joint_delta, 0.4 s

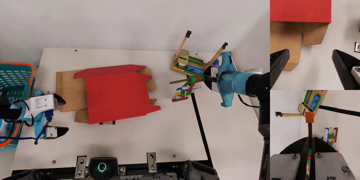R joints -22 63 -68 19 63 56, 299 -323 257, 63 6 -77, -76 -17 -63, 7. L joints 15 75 -39 -42 66 117, 221 200 89, 16 -59 -79, -98 -19 -5, 92. Camera 2 -1 711, 47 -12 -88, -5 -99 10

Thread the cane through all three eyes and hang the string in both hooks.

R546574411356420707493 L500500500500500500501
